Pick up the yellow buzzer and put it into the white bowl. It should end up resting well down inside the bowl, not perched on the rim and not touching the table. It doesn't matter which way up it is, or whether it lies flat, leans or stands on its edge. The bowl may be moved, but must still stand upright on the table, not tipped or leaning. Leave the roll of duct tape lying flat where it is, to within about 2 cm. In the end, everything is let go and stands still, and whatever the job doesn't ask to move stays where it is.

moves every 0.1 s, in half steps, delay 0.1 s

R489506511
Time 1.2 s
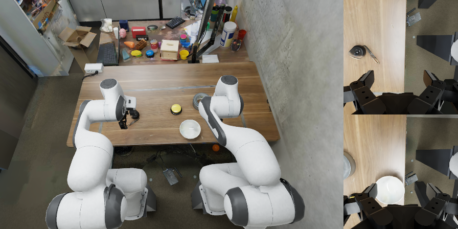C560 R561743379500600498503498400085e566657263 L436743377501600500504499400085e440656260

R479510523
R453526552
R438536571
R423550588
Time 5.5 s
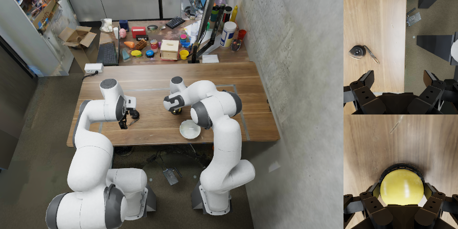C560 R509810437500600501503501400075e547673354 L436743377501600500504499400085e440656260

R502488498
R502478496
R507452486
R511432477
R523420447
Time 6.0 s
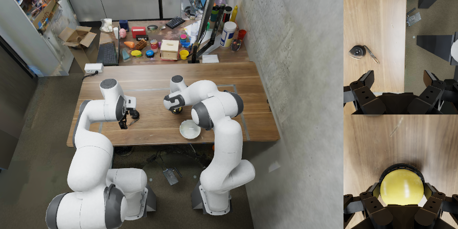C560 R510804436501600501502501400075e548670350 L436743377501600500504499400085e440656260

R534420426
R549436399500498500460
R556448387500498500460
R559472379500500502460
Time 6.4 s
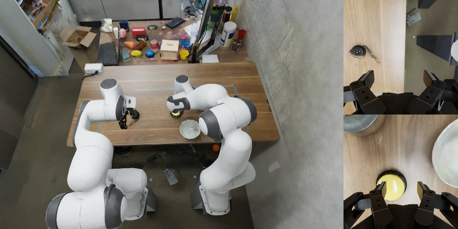C560 R517790420501600500503500400050e552658335 L436743377501600500504499400085e440656260

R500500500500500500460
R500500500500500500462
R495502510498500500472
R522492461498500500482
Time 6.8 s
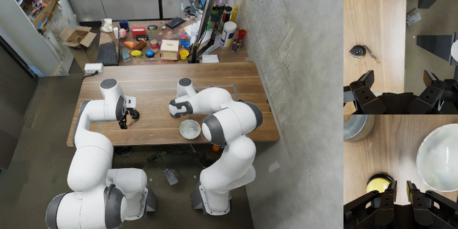C560 R521789414501600500503500400014e554655328 L436743377501600500504499400085e440656260

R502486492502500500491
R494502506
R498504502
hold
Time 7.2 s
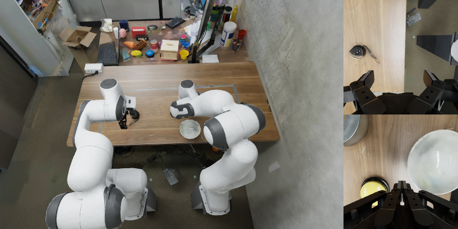C560 R522788411501600500503500400001e555653325 L436743377501600500504499400085e440656260

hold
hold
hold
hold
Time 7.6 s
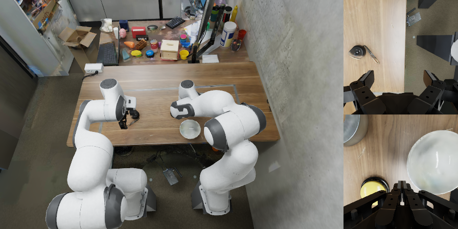C560 R522787411501600500503500400001e555653325 L436743377501600500504499400085e440656260

hold
R491504514500500500540
R485508523502500500540
R474514537502500500540
R472516541500500502540
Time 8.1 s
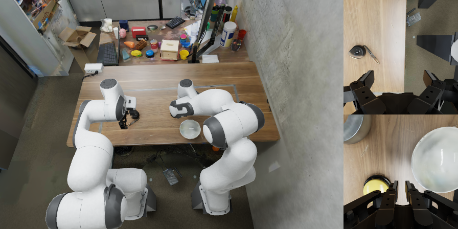C560 R520788414501600500503500400019e554654328 L436743377501600500504499400085e440656260

R468514542500500502540
R470512542500500502540
R468512540502498500540
R468514542500498500534
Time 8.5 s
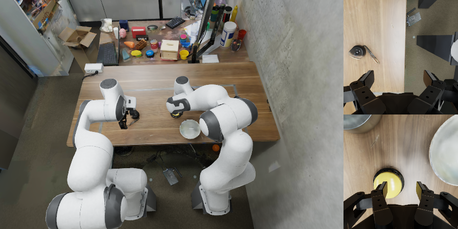C560 R514791422500600501503501400056e552658336 L436743377501600500504499400085e440656260

R476512535500500500525
R482510529500500500516
R493502512500500500507
R498500504
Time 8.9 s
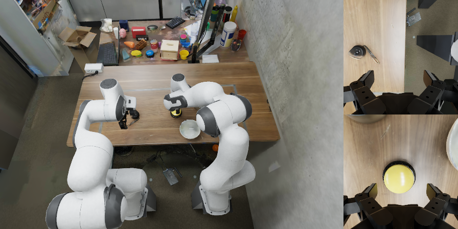C560 R509794429499600501504501400085e550662342 L436743377501600500504499400085e440656260

hold
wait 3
R498512502
R498524504
R496548508
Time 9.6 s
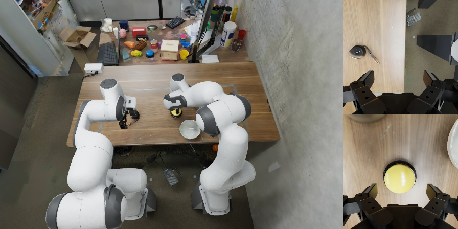C560 R509795429499600501503501400085e550663343 L436743377501600500504499400085e440656260

R497560510500500498500
R498554508
R498538506
R500522504
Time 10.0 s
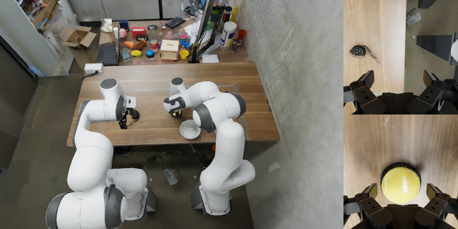C560 R508805430500600500504500400085e548668349 L436743377501600500504499400085e440656260

R502520502
R500520502
R498518502
R498510502
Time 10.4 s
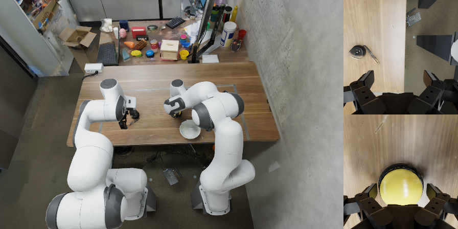C560 R509809430500600500504500400085e547670351 L436743377501600500504499400085e440656260

hold
hold
hold
hold
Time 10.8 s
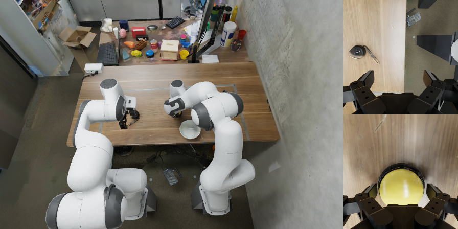C560 R508810430500600500503500400085e547671352 L436743377501600500504499400085e440656260

hold
R500500500500502500460
R500502500500502500460
R500500500500500500460
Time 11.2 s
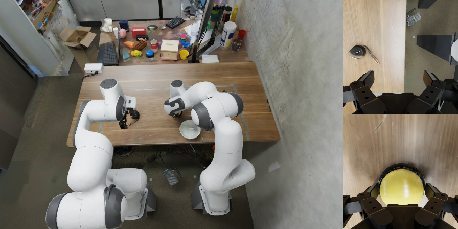C560 R508810430500600500503500400078e547671352 L436743377501600500504499400085e440656260

R500500500500500500460
R500500500500500500460
R500500500500500500460
hold
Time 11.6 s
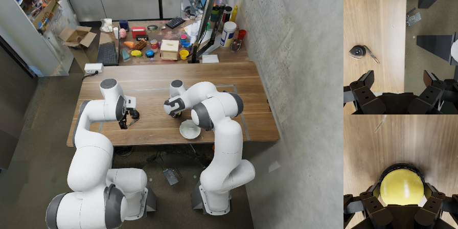C560 R508810430500600500503500400075e547670351 L436743377501600500504499400085e440656260

hold
R500492500
R500484498
R504462494
R507446488
R513430473
R518426461
